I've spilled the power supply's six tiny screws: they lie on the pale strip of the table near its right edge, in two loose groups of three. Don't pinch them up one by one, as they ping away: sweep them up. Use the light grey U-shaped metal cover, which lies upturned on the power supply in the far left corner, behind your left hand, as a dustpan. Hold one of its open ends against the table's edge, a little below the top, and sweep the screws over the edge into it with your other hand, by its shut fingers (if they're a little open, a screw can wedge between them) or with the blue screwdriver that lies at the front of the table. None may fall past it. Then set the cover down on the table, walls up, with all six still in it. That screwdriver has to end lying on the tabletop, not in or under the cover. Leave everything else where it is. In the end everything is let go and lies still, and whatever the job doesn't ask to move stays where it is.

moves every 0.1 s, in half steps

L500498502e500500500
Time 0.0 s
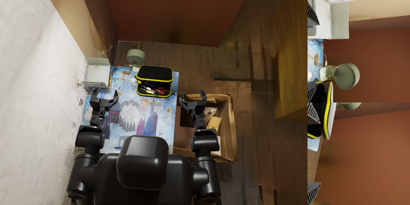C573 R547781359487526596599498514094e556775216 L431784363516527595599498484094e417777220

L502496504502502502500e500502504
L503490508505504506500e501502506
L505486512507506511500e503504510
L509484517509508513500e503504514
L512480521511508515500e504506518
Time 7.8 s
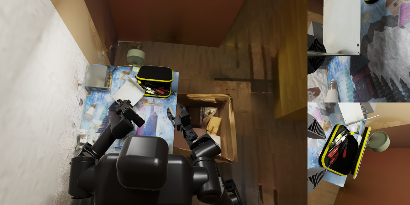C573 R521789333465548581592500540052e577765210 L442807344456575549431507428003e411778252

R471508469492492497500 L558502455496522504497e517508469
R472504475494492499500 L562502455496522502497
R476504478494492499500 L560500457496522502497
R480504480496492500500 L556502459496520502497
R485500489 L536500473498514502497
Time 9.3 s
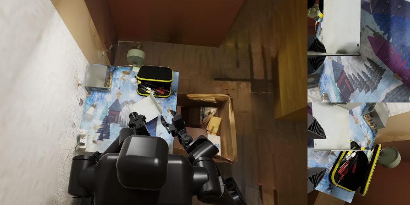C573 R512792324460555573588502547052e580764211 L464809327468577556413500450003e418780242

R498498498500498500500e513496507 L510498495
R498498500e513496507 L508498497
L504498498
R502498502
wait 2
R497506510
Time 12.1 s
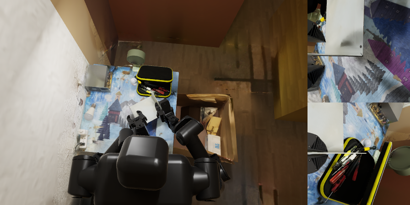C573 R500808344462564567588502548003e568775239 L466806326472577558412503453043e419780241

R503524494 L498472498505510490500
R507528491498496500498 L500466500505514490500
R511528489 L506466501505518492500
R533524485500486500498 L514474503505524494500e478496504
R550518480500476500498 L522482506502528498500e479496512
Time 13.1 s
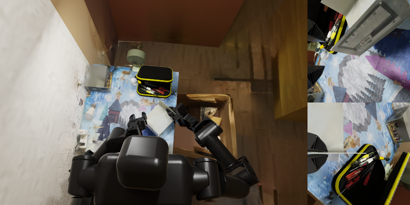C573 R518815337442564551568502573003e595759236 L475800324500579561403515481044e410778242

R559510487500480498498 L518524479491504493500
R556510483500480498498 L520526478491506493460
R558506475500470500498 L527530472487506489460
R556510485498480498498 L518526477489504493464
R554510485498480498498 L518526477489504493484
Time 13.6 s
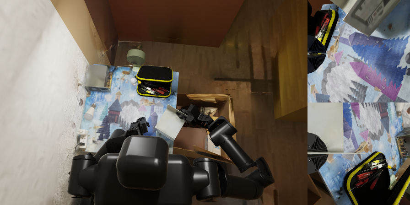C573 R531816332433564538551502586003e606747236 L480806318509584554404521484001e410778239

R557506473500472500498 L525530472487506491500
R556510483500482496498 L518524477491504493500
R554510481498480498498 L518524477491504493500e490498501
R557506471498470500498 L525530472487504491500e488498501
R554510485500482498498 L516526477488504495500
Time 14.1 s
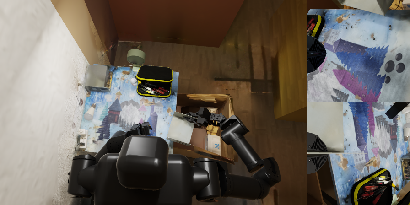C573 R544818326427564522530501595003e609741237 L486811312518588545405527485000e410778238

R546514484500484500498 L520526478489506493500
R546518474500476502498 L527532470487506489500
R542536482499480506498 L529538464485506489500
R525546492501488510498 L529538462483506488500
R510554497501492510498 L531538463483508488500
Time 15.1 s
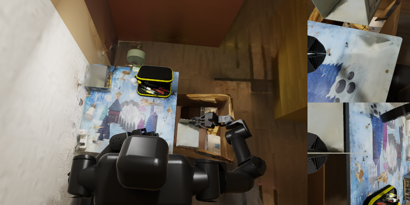C573 R552832321418556508511502599003e599755244 L502826297542589519412545486000e409778237

L516526477490504495500
L514520481490504495500
L514516481491504493500
L509516485494502495500
L509514489496502498500
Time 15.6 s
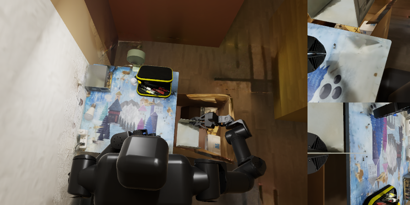C573 R552832321418556508511502599003e599755244 L505830293547588513414548485000e410778237

L509514487494502497500e493498511
L507510491e491498513
L501512492496504500500
L505512488
L503512490496502498500
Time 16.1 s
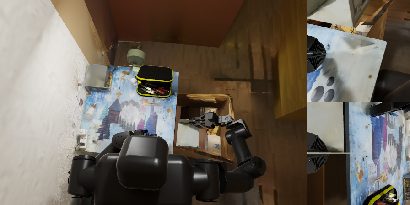C573 R552832321417556508511502599003e599755244 L507832291549587509415550485000e409778239

L503508492
L498506496
L496504498
L496504498
L496504498
L498504500
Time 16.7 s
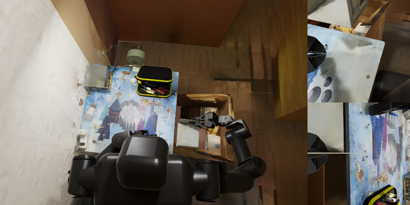C573 R552832321417556508511502599003e599755244 L507833290549586508415550485000e409778239

hold
hold
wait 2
R498502502 L500504500
R496502502 L498508500
R492506501502500502498 L498510500
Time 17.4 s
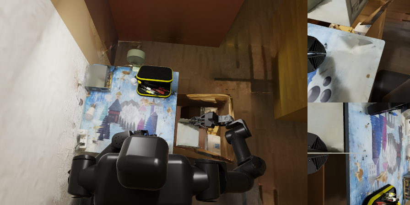C573 R552832321417556508511502599003e599755244 L507834290550586508415550485000e409778239

R490508501 L498512500
R488508501 L498510500
R488506501500500502498 L498510498
R488508501 L500510498
R488508501 L500510498
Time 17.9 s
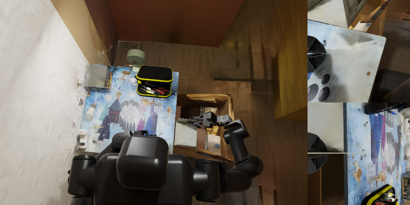C573 R550833322416554509511501599003e597757245 L507836290549587508415550485000e409778239

R490506501500500502498 L500508498
R492506501 L500508500
R496504500 L500510498
R500500500 L500500500
L500500500500500500500
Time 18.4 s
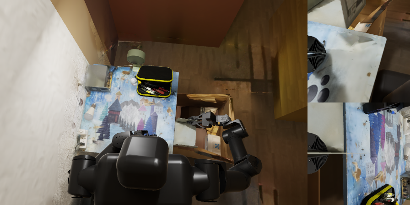C573 R549834323416554509511501599003e596758246 L508836291550586508415551485000e409778239

L500498500
hold
hold
hold
R498502500 L514500501
R496502500 L528498502500500504500
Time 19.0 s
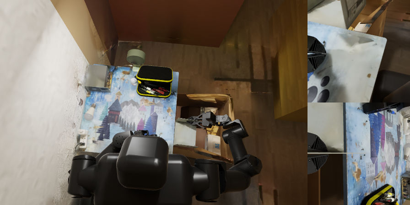C573 R549834323416554509511502599003e596758246 L509836291550586508415550485000e411778239

R494502497 L550498506
R492504497 L561498509
R494504497 L569498510
R496504500 L573500510e545504542
R498502500 L548500506e519500540
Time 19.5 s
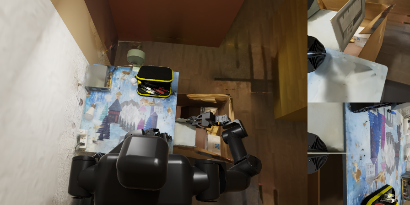C573 R548834322416554509511501599003e596758246 L524836293549587508415550484000e422780245

L547500508503502490500
L561500511504502482500
L549502508503500486500
L524494504503500488500
L510488499501500488500e474496518
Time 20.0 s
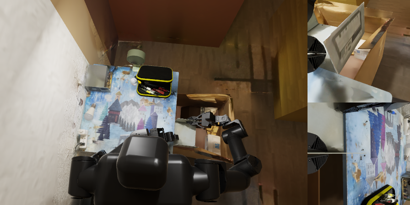C573 R548834322416554509511502599003e596758246 L533835295559580510421560486000e423780248

L474486502500500496500e454492522
L443486509501502506500
L429486512501500508500
L455490510
L453496506500500504500
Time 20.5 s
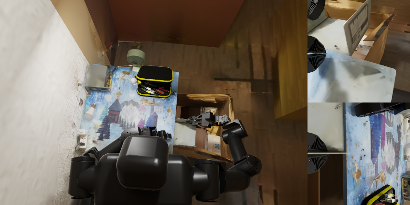C573 R548834322416554509511502599003e596758246 L521832296557582510419557486000e412778251

L442496503497500506500
L423498511499500510500
L455496506
L455500508500500504500
L441504507499500506500
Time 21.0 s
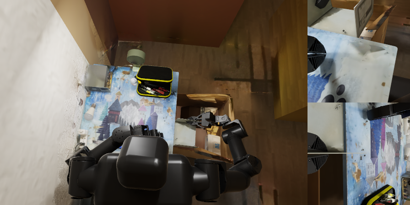C573 R548834322416554509511502599003e596758246 L507832298552585508416553485000e404776250

L423510511499498510500
L455504504
L486510503
L504516498
L520514502
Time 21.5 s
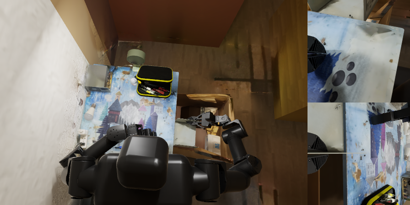C573 R548834322416554509511502599003e596758246 L499835299549587509415550485000e399774250

L536506503
L551500508
L557502511
L569500512
L573500512
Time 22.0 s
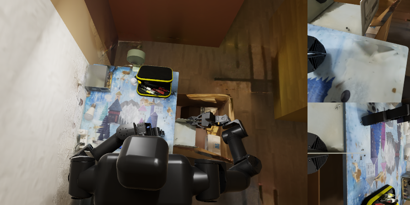C573 R548834322416554509511502599003e596758246 L513836301549587508415550485000e410777254

L575500511
L575500513
L551500508
L553500509503500492500e524496526
L563504512503500484500e522496528
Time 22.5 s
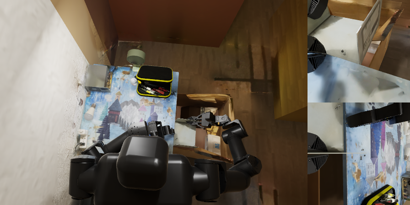C573 R548834322416554509511502599003e596758246 L529836304553584509417554485000e421778259

L556500507503502486500
L528494504503502488500
L512488503501500488500
R500500502 L486484505501500494500
R501500506 L465478507e457492512
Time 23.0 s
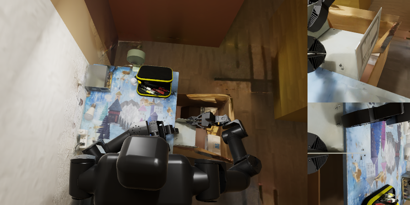C573 R548834323416554509511502599003e596758246 L532833305560579510422561486000e421777262

R504498518 L450484526502504502500e453484532
R505498531 L444494541501508506500
R507498533 L450496548501506508500
R507498535 L447502554501506510500
R507498539 L447504554499508510500
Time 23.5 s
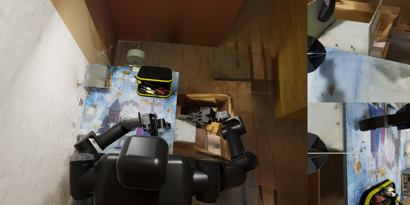C573 R549835329416553508511502599003e592760252 L520832314557582506418557491000e413773270

R506496541 L445506557501508510500
R506496529 L462504541501504506500
R504498518 L471504532500504504500
R503500514 L474504526500504504500
R503498512 L471504532501502506500
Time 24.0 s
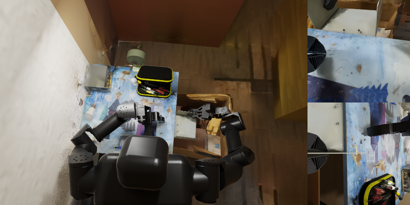C573 R549834335416554509511502599003e589761258 L511833322552585503415552495000e411769277

R501498510 L478504524500502504500
R501498508 L482504521500502504500
R501498508 L484504519
R501496508 L487502513500502502500
R501496506 L489502509
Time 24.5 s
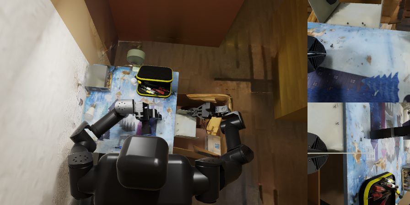C573 R549834337416554509511502599003e589761260 L507834326550586502414550496000e410767280

R500498504 L493506509
R500498504 L495512506
R500498504 L495514506500502502500
R500498504 L498508502
hold
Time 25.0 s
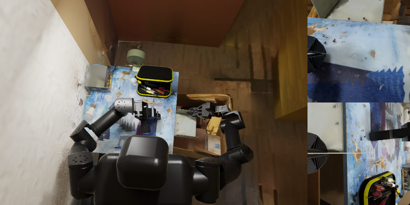C573 R550835337416554509511502599003e588761261 L505836328549587501413549497000e411766282

L504500498
L504500498
L504500498
hold
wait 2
L520500500
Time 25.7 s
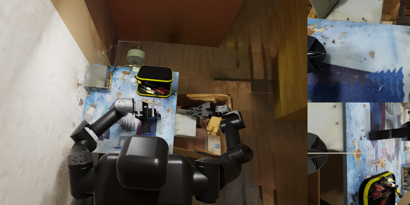C573 R550834337416554509511502599003e588761261 L506836327550587501413550497000e412766282

L540502499
L560500499
L566502502
L572500502
L570502502
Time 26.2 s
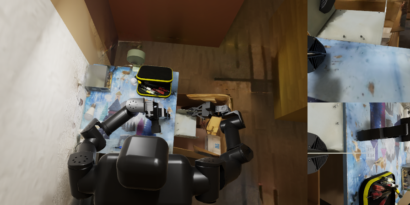C573 R550834337416554509511502599003e588761261 L522836328550587501413550497000e423766285

L550502502
L552500503501500492500
L562502503501500484500e528486519
L558502501499500486500e527484518
L528496502501500490500
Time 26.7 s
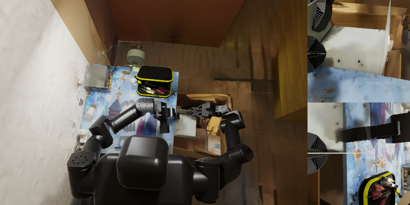C573 R550834337416554509511502599003e588761261 L537835328558582502418558498000e431764288

L512488501501500488500
L472488494500500496500
L439488489499500506500
L433488488499498508500e434500494
L437490486499500508500e436496494
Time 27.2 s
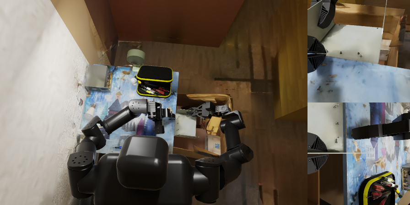C573 R550834337416554509511502599003e588761261 L527832326557582502418557497000e422765286

L429496484501502510500
L435498486499500508500
L435502484499500508500
L431504484499500508500
L433506484499500508500
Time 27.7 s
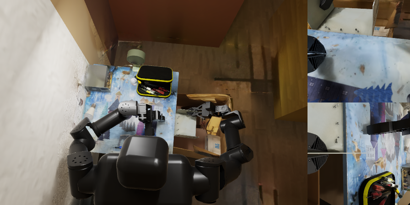C573 R550834337416554509511502599003e588761261 L510833323551586502414551497000e410765283

L465514491
L494518495
L520514498
L536508497
L554502501
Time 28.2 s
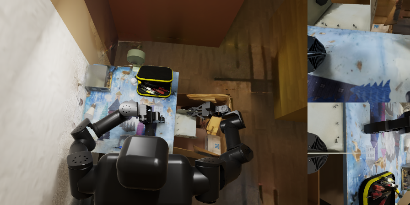C573 R550834337416554509511502599003e588761261 L513836322550587501413550497000e412765283

L558502503
L568500502
L570502502
L546500502
L546502502501500492500
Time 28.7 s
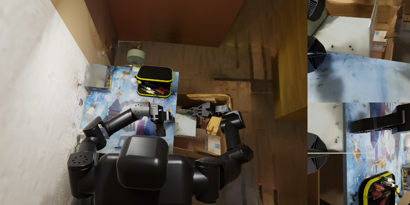C573 R550834337416554509511502599003e588761261 L529835323551586501414551497000e424766286

L558504505501498484500
L552502499499500486500
L524496498499500490500
L506490503501500488500
L484482505501500492500e465492509
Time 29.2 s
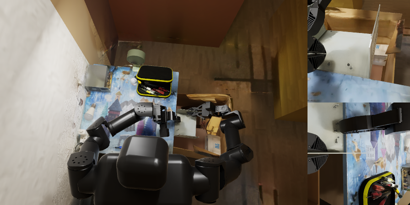C573 R550834337416554509511502599003e588761261 L537834323561579502421561497000e427766286

L461478507e453488510
L450470524502500504500
L447466534499500506500
L446462541501498506500
L446464545501498506500
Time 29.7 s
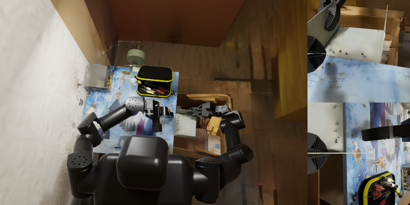C573 R550834337416554509511502599003e588761261 L525827329558581502419558497000e418762290

L448464544499500506500
L447464550501498506500
L463478537
L463476533500498504500
L457470534499500506500
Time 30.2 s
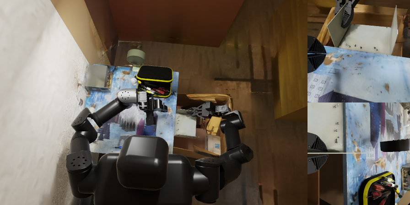C573 R550834337416554509511502599003e588761261 L515820337555584501417555496000e413757293

L443464553501498508500
L461476535501498506500
L463476535501498506500
L459476533499500506500
L454472542
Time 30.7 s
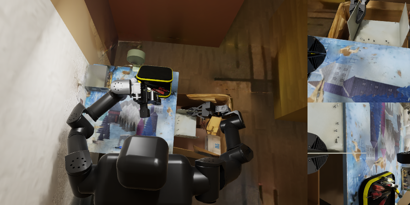C573 R550834337416554509511502599003e588761261 L505813346551586502414551497000e410751298

L461478535499498506500
L474486522
L480488518
L481490514
L479490516500498504500
